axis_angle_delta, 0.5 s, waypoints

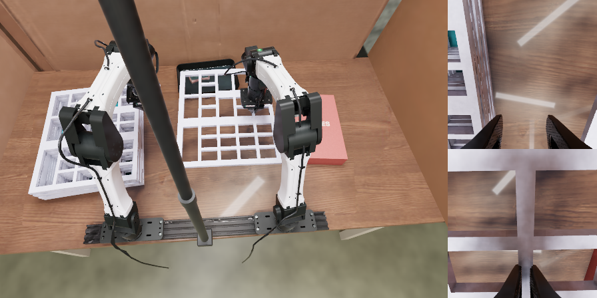R 379 -176 138, 4 -2 -100, -1 -100 2, 9. L 376 183 185, 5 2 -100, 7 -100 -2, 35. Camera -162 -45 873, 47 -2 -88, -5 -100 -1

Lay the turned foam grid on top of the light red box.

right position: -2.5 -20.0 -3.3; rotation: 0.47 -0.32 -0.82 2.3; gripper: 0.0
left position: -1.9 20.0 -2.6; rotation: -0.86 -0.51 -0.05 0.6; gripper: 3.4
